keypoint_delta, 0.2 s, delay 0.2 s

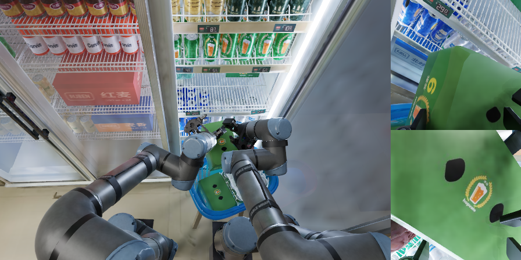R 173 879 552, -40 80 44, -73 -57 38, 88. L 98 880 522, 28 78 56, 76 -54 36, 88. Camera 984, 2 84 54, 100 -2 0

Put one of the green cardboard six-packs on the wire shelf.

R498489526496497510501491510 L502489532503493499509493512
